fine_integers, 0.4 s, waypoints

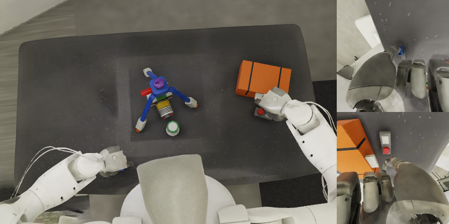R 415 -365 87, 10 -3 -99, -90 -42 -8, 0, tips -41 -94 187, -39 -97 187, -23 -77 97, -4 -81 91, 15 -88 82. L 252 187 26, -4 -1 -100, 52 -86 -1, 12, tips -40 87 193, -40 108 193, -21 75 100, -1 76 94, 18 83 84. Camera 75 26 1538, 24 -2 -97, -10 -100 0
41454,-36550,8658,-26193,16750,-1653,0,-4117,-9358,18740,-3919,-9661,18662,-2311,-7748,9687,-357,-8055,9080,1541,-8762,8195,25187,18726,2597,30225,8426,-621,1228,-4028,8679,19323,-3990,10752,19309,-2053,7526,10047,-97,7600,9436,1817,8276,8442

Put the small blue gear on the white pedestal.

41456,-36560,8651,-26200,16740,-1652,0,-4118,-9345,18749,-3912,-9640,18650,-2312,-7749,9686,-358,-8057,9078,1541,-8762,8194,25540,18033,4506,30090,8540,-676,614,-4044,8649,19340,-3991,10756,19310,-2056,7531,10041,-100,7605,9430,1817,8276,8442
